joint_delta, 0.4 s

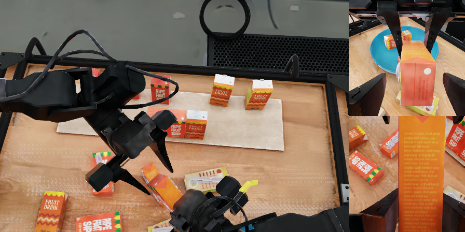R joints 21 102 85 -48 38 52, -47 -40 193, 45 54 -71, 76 -65 -1, 29. L joints 16 98 78 -25 47 35, -1 8 231, -57 -66 -49, -77 64 2, 54. Camera -160 -30 848, 42 2 -91, 8 -100 1

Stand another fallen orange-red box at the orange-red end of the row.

R500500500501500500485 L477519494544480474460
